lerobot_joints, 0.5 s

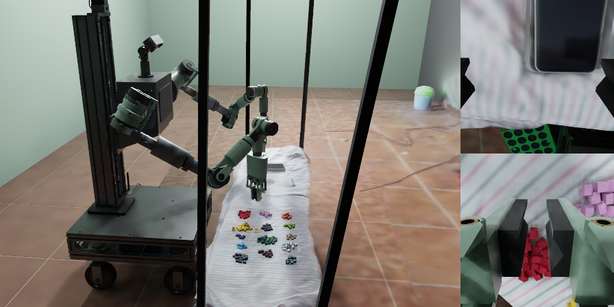R joints 151 -89 -108 -73 31 124 -9, 456 -144 63, 0 -1 -100, 79 -61 0, 12. L joints 41 68 -61 -98 -55 119 -62, 467 378 98, 1 0 -100, 9 -100 0, 75. Camera 515 -1774 859, -10 93 -34, 99 11 0
{"right_j1.pos": 150.6, "right_j2.pos": -89.3, "right_j3.pos": -108.1, "right_j4.pos": -72.9, "right_j5.pos": 31.3, "right_j6.pos": 123.7, "right_j7.pos": -9.3, "right_grip.pos": 17, "left_j1.pos": 41.3, "left_j2.pos": 67.6, "left_j3.pos": -61.0, "left_j4.pos": -97.8, "left_j5.pos": -54.9, "left_j6.pos": 118.7, "left_j7.pos": -62.1, "left_grip.pos": 100}

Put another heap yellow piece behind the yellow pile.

{"right_j1.pos": 160.3, "right_j2.pos": -107.3, "right_j3.pos": -104.7, "right_j4.pos": -49.7, "right_j5.pos": 18.4, "right_j6.pos": 113.6, "right_j7.pos": 18.0, "right_grip.pos": 17, "left_j1.pos": 41.3, "left_j2.pos": 67.6, "left_j3.pos": -61.0, "left_j4.pos": -97.8, "left_j5.pos": -54.9, "left_j6.pos": 118.7, "left_j7.pos": -62.1, "left_grip.pos": 100}
